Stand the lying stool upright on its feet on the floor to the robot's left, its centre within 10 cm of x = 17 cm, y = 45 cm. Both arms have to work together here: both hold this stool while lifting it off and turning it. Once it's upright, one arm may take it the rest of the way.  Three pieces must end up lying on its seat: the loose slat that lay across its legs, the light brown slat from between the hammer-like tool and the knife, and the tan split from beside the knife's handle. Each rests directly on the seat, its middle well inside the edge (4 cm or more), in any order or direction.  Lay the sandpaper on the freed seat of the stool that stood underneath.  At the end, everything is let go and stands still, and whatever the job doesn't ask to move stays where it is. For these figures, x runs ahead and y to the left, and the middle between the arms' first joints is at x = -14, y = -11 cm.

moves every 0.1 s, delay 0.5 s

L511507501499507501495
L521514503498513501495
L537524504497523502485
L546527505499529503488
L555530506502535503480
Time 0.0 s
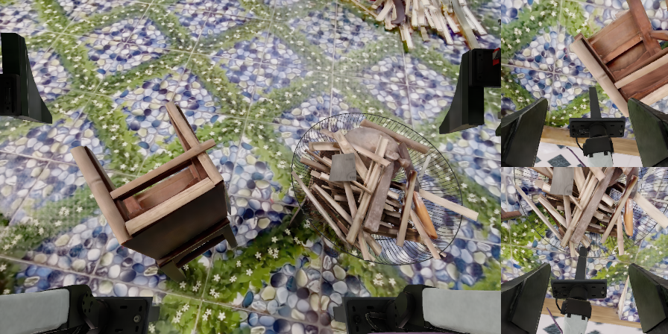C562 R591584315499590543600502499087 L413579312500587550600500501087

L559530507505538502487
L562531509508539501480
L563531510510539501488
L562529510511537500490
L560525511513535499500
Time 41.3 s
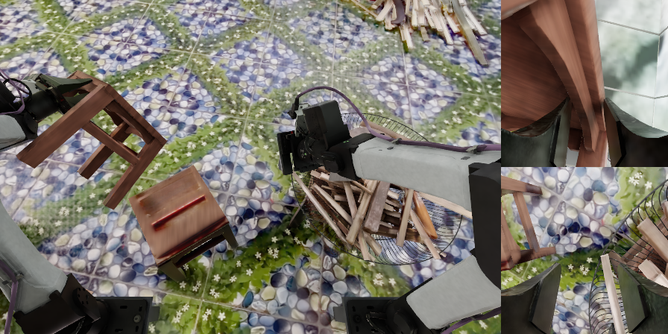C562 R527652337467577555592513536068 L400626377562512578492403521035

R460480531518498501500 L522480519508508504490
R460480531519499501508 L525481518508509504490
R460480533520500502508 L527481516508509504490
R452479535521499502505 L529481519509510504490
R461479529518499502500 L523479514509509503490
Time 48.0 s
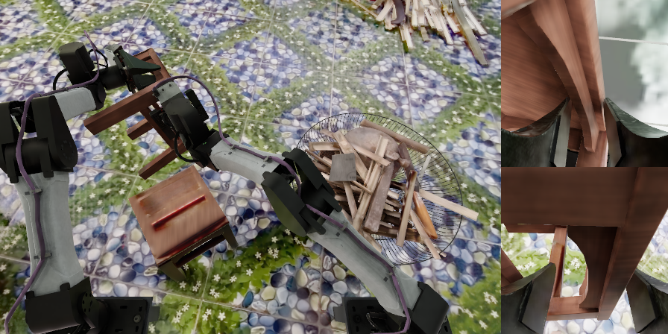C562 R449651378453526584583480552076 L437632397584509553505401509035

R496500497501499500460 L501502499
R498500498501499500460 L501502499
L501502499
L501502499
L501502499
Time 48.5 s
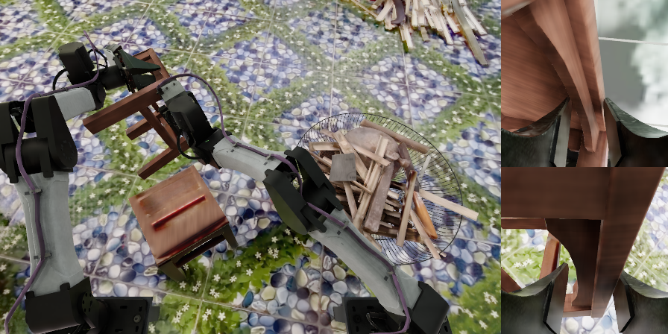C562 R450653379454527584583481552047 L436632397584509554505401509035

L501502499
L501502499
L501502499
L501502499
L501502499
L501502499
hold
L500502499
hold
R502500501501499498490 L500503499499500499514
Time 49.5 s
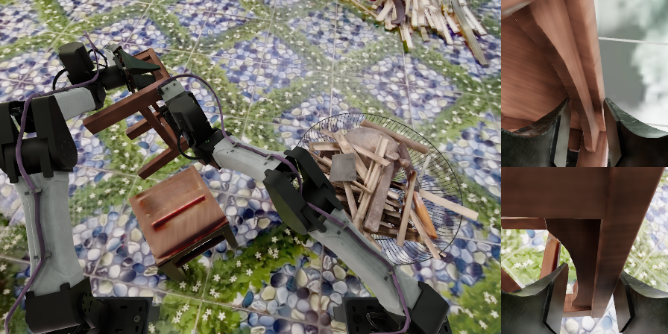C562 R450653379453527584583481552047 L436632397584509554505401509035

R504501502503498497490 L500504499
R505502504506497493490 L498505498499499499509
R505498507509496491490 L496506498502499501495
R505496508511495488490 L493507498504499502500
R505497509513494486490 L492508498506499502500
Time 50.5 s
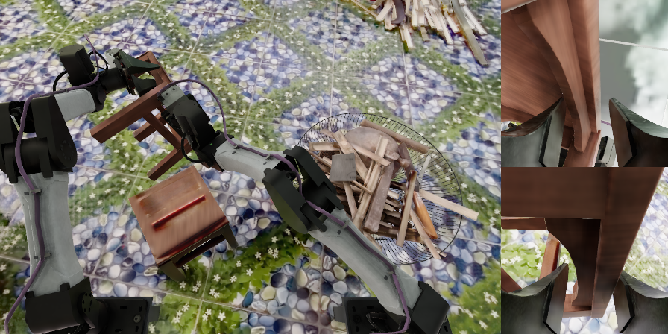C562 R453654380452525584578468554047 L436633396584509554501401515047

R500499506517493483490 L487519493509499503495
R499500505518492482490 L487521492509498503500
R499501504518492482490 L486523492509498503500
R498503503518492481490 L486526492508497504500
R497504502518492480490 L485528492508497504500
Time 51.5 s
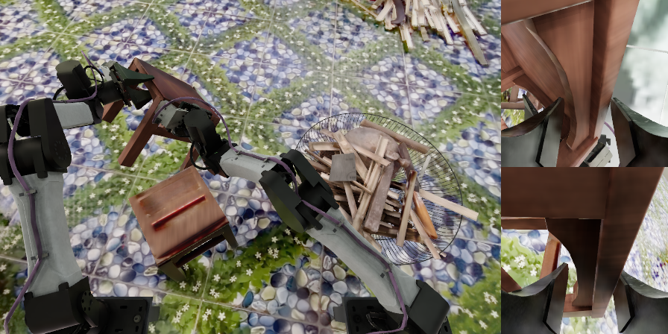C562 R454657383446514583555431547047 L431640391583508556499401515050

R493502497522492477490 L481534490506495503500
R492500496523492477490 L480532490506495503509
R492498496523492477490 L480532491505494503500
R492497495523493477490 L479532491505494502500
R492497494522493478490 L480531492504493502500
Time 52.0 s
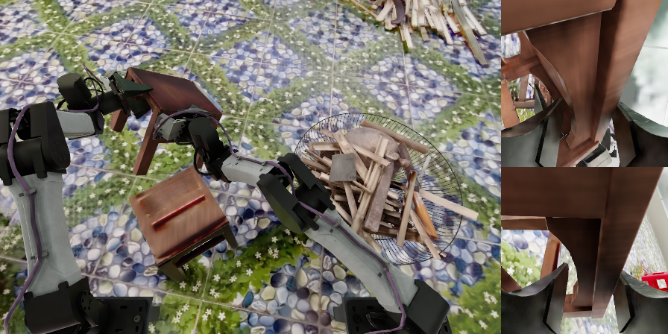C562 R453660383442510581540417539047 L429647387583506556500401511051

R493497495520495480490 L481528495503493502500
R493497495518495482490 L481527496503493502505
R493496495517496483490 L481526496502493502500
R494498495517497484490 L481527496502493502500
R494499495516497485490 L482526495501493502500
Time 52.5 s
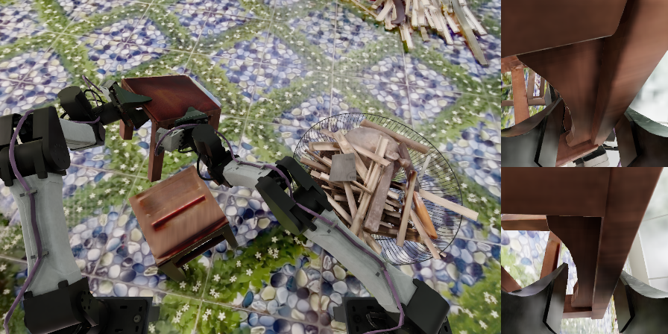C562 R452661382436506577523406526047 L427653383583504555500400508052

R494500495515497486490 L482527495501493502500
R494501496515497486490 L482528494501493502500
R495500496514498486490 L483528495501493502500
R496500497513499487490 L484526496501493502505
R497499498512499488490 L485524497500493501500
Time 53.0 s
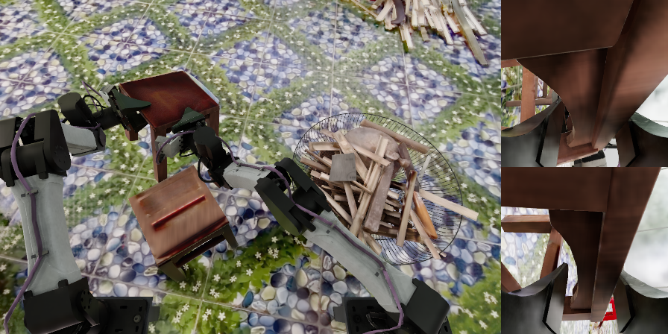C562 R450661381434504575514403518047 L426656382583503556500400506050

R497498499511499489490 L485523497500493501500
R498499499511499489490 L485522497500493501500
R498499499511500489490 L485522498500493501500
R498498500510500490490 L487520498499494501490
R500494502509501492490 L489515501500494501490
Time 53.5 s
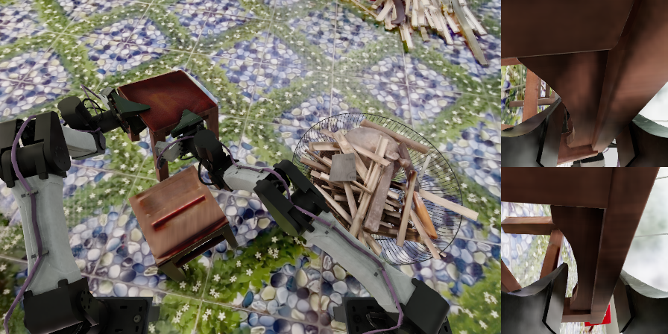C562 R449661380432504573510401514047 L425657381583503556500400504049

R502489504508501493490 L491507503500495502490
R503485506508502494490 L493502504501496502490
R503484506508502496490 L494500505501496501490
R502485505507502497490 L495500505500496501490
R502485505506502497490 L495500505500497501490
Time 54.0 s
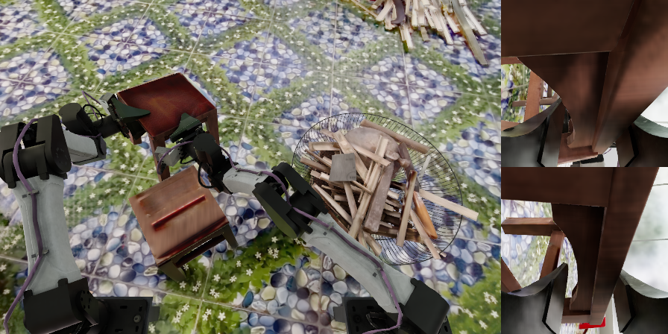C562 R448665378430505571505401512047 L424662378582503557500400505049

R502486505505502498490 L496500505500497501490
R503487505505503498490 L496500505500497501490
R503487505505503498490 L496500504500497501490
R503487505505503499490 L496500505
R503487505504503499490 L496500504
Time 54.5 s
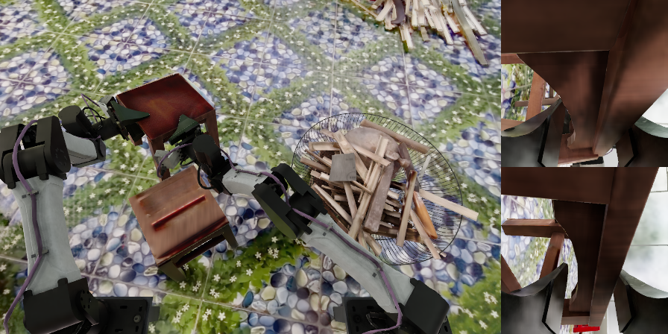C562 R447665377429505570502400509048 L423663378581503558501400505048

R503487505504503499490 L497500505
R503488505503502501490 L497498505499497502490
R503489505501502502490 L497497505497497503490
R502490504498502505490 L497494505496497505490
R502489505496502508490 L497489506495498507490
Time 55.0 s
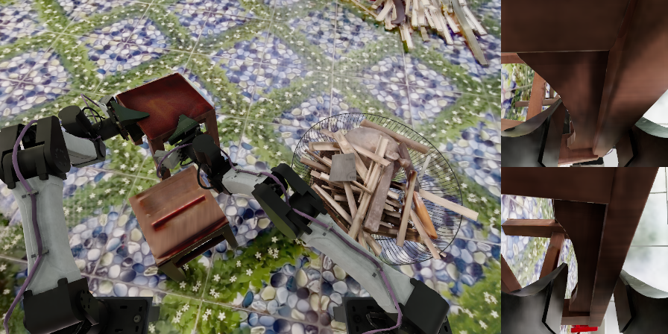C562 R447664377429505570501400509048 L423663378581503558501400505048

R502485506496503512490 L498481508496498510490
R503482507495503514490 L499474510496499511490
R502480507495503516490 L499471511497499512490
R502483507494502516490 L500470511496499513490
R503483507495503514490 L500472512498499511490
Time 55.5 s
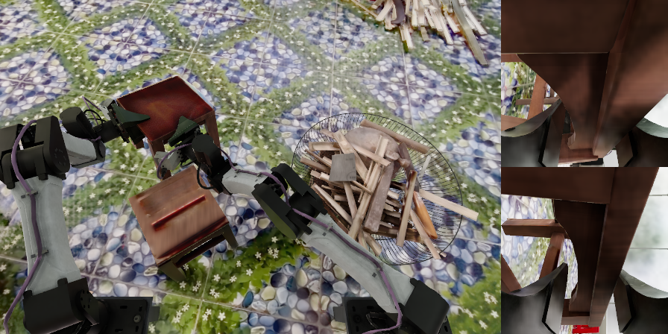C562 R447668376428510569500401513048 L422667377581508558502401511047

R503482507495503514490 L501470513499499510490
R504481508495503514490 L502468515500500510490
R504481509496503515490 L502465516501500510490
R504479509497503515490 L503463516502501510490
R504477509499503513514 L502462516504501509490
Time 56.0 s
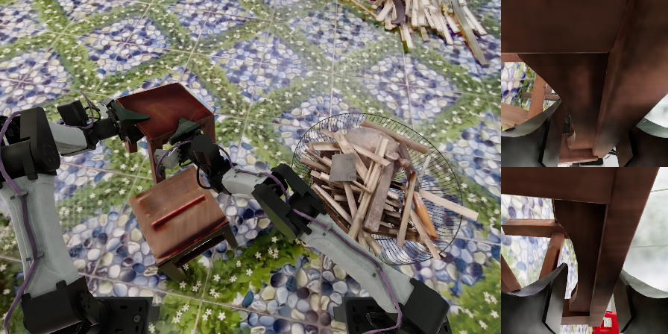C562 R446669376427510568509403523048 L422666377579521557511403521047

R504475509501503511500 L502462515506502507490
R504474509503503510500 L501461514508502505490
R504474510500504513488 L504459512512505503490
R505470511499505515486 L506454510515508501490
R505467512499505516490 L507454510516509500490
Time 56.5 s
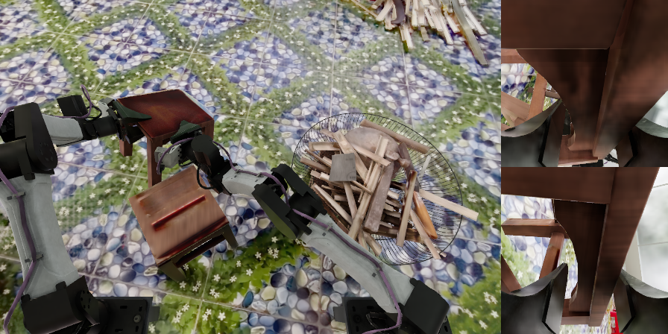C562 R446671376427511567515406531048 L422667377577532556517406530047

R505469512499505515495 L507460508515508500490
R505474510498504513500 L507467506512507498490
R503481507497503510500 L505476502508505497490
R502489505496502507500 L505486499505505495490
R500495503495501504500 L506493496503504495490
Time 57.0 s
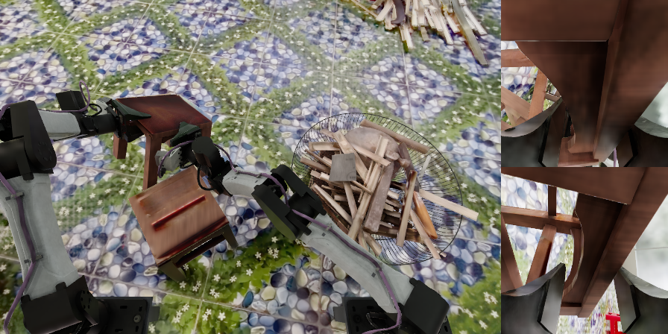C562 R445671375426510566511404527053 L421666380572539557522409535047

R497496500496499502500 L507496494500504494490
R500500500500500500500 L500500500500500500490
R500500500500500500500 L500500500
hold
hold
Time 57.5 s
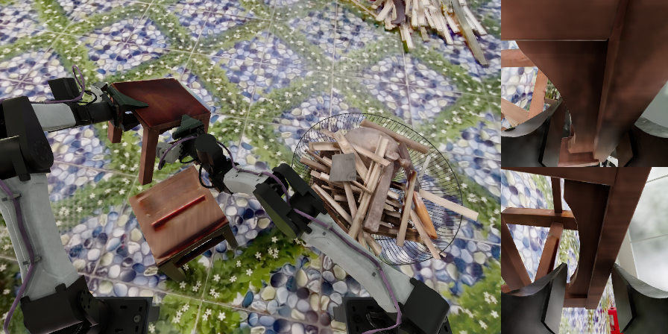C562 R448666378429502570523406526049 L420659383572536560527407524047

R505501495499501498511
R509501491498502497511
R515502484497503496509 L496501499499499500490
R517506477496502495500 L492500497498498498490
R519519470494502493500 L487500494497497497490
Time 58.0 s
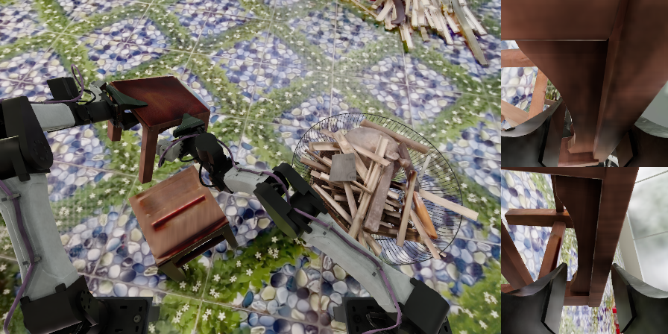C562 R448665378429502571525407527049 L420658383572535560526406523047

R519528465492501491500 L484500491497497496490
R523530462488501491500 L481504487496496495490
R528527462485501492500 L480508484496496495490
R533520461482501495500 L478513479496495495490
R536515461480501498500 L478517475496495495490
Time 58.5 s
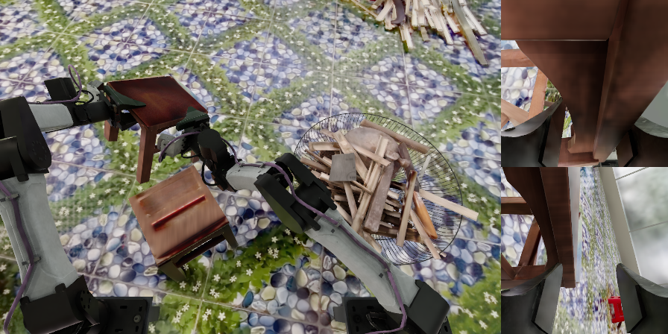C562 R455656377434501575527407525060 L416659384569536562528407523047

R543515461476502500500 L477519472497495495490
R548519460473503500500 L476519472498495495490
R557523461470505500494 L476518471500494496490
R562529460467506499494 L476517469501494496490
R566534456464507499494 L477517466500493496490
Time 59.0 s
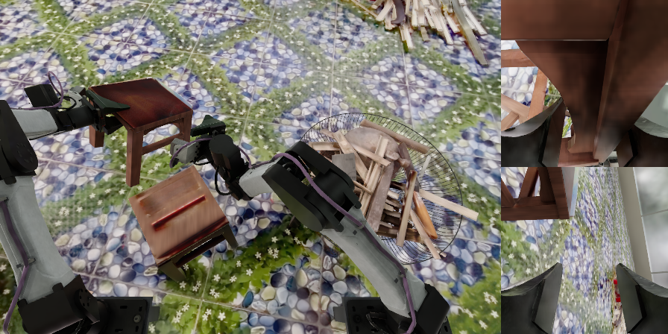C562 R469655367440514579525410535060 L403661380563537568524407528047

R566538452462507499500 L478514464500493496490
R568541449461508500500 L480510464500493496490
R569543446460508501500 L480505464501493496490
R570545443459509502500 L481500465502493496490
R570547439458510503500 L482497465502493497490
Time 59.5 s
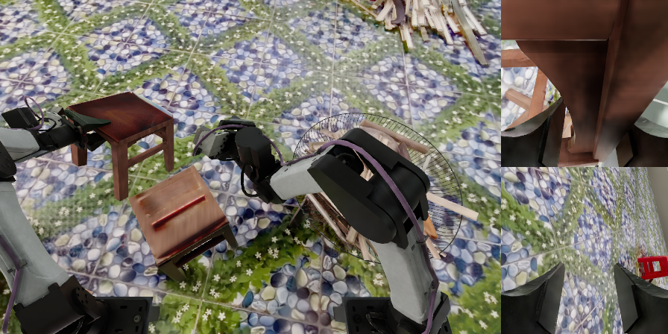C562 R492643359447525581540423549055 L387669370553538576520407532047

R569548437458512503494 L485496465502493496490
R568550434457513504494 L488496465502493496490
R567553431457515504494 L492498465501493495490
R567554429456516505500 L494501465501493494490
R565556426456518506500 L497504466501494493490
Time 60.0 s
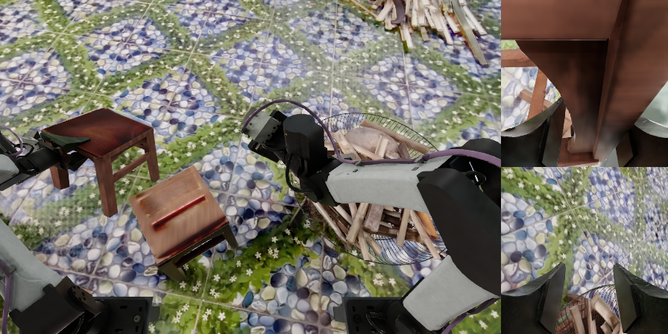C562 R521636350460541582560444557054 L372672357540538583515408535047

R563556425455519506500 L499507467502494493490
R559557422455521507500 L502511469503495492490
R555556421454522508500 L506514470503496492490
R551556419455524510500 L510520473505498491490
R547553420455525511500 L515527475506500491490
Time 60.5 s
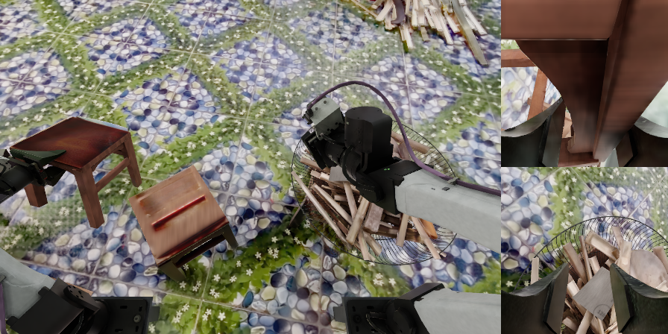C562 R552633339477556579582468547046 L360671344526537589512407535047

R540549422457525512500 L520534475508503489490
R535545425459525514500 L527543473508505487490
R528544430460524515500 L533548469508506485490
R523547432460524516500 L534545467508506483490
R514551434461521517500 L533538467509507484490
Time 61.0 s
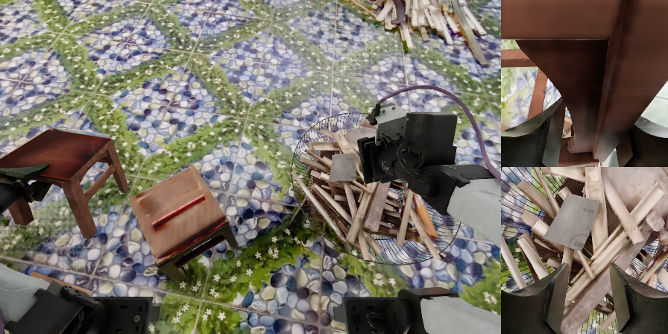C562 R581640324500577564597486517046 L351672335514534593510406533047

R508550436463520518500 L531535468509507487490
R500546442467517518500 L531536470509507487490
R495543447470514517500 L530536471508507487490
R486533455475508515500 L531536473507506487490
R479525462479503514500 L531536475505506487490
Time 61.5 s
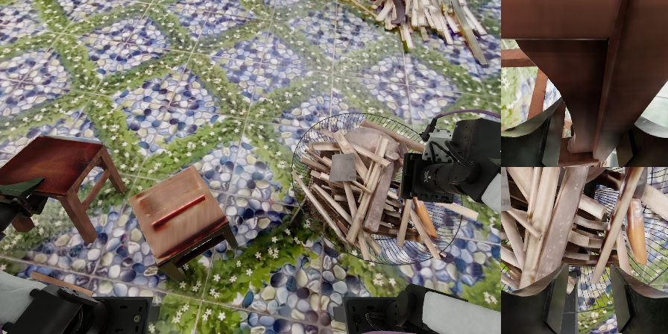C562 R603648309513591539598494480046 L349679326513522597508403521047

R476519467482500513500 L532537478504505487490
R475518468482499512500 L533538481502505487490
R474518467482499513500 L534535485500504486490
R474518467482498513500 L536532489499504486490
R476516469483498512500 L535531491497503486490
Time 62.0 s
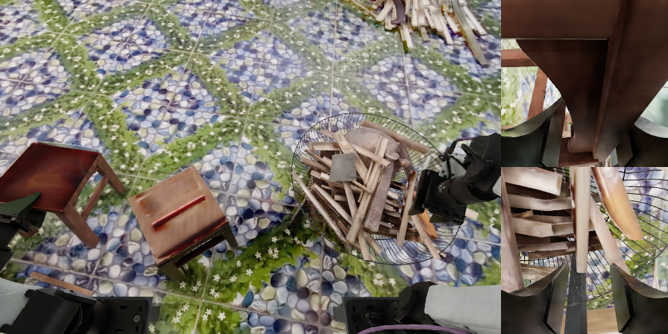C562 R611657302512597522592497462046 L347683318516509598508401508047

R478511473486498510500 L535531492497503485490
R483506479490499508500 L535531492496503485490
R487503484493499506500 L534531492496502484490
R489502488495499505500 L534530492496502484490
R492502491496499503500 L533530493496502484490
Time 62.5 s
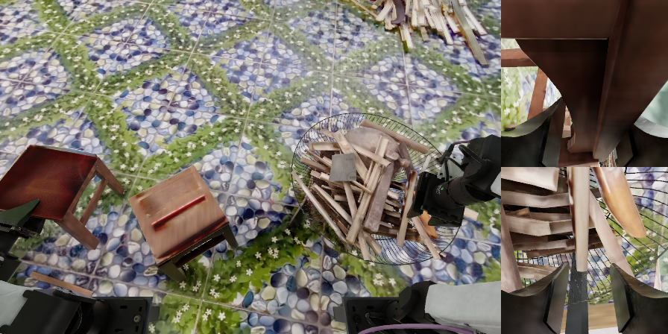C562 R609659299509598516592498461046 L347685315518504598510401502047

R495501494498499502500 L530527494496502485490
R497501497 L524523495496501488490
R498501498 L517516498497501492490
R499501499 L510511501498501496490
R499501499 L507510502498500496490
